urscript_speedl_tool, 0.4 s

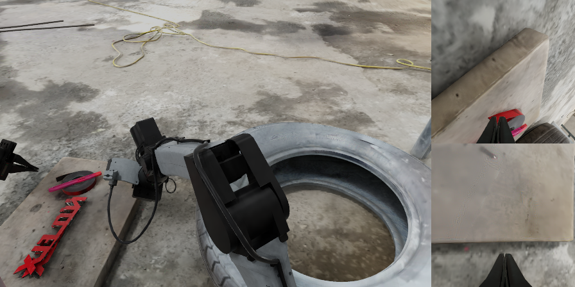R -190 563 576, -43 79 43, 6 -45 89, 2. L -503 559 647, 56 73 40, 31 -63 72, 3. Camera 630, 0 59 81, 100 0 0

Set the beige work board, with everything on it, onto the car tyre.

speedl(in_tool([-0.001, -0.001, -0.001, 0.00, 0.00, 0.01]), a=5) # right
rq_move(252) # right
speedl(in_tool([-0.002, -0.001, 0.003, 0.01, 0.01, 0.00]), a=5) # left
rq_move(250) # left
